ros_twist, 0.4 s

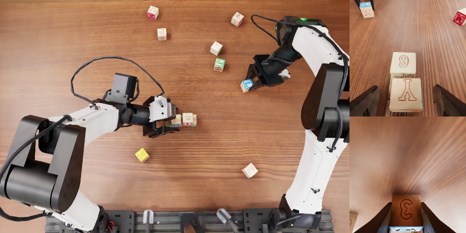R 413 -211 20, -14 41 -90, -95 -30 1, 30. L 286 35 53, 1 -86 -51, -100 -3 2, 64. Camera 64 30 787, 30 1 -95, -1 -100 -1

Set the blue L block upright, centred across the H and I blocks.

right_twist: {linear: {x: 0.011, y: -0.002, z: 0.058}, angular: {x: 0.00, y: -0.07, z: 0.00}}
right_gripper: {position: 0.000}
left_twist: {linear: {x: 0.010, y: -0.001, z: 0.041}, angular: {x: -0.02, y: -0.06, z: 0.00}}
left_gripper: {position: 0.074}
